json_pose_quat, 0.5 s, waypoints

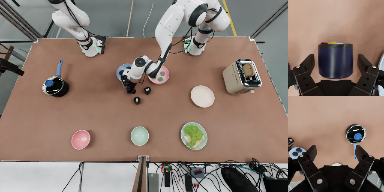R 543 -590 493, -3 -2 -100, -15 -99 2, 88. L 436 -115 25, 13 -31 -94, -93 -38 0, 79. Camera 822 24 940, -33 -1 -94, 0 100 -1
{"right": {"position": [0.543, -0.590, 0.493], "rotation": [0.010, 0.997, -0.076, -0.013], "gripper": 0.088}, "left": {"position": [0.436, -0.115, 0.025], "rotation": [0.094, 0.817, -0.551, 0.142], "gripper": 0.079}}

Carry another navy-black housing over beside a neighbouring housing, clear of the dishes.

{"left": {"position": [0.439, -0.122, 0.028], "rotation": [0.095, 0.817, -0.551, 0.143], "gripper": 0.035}}
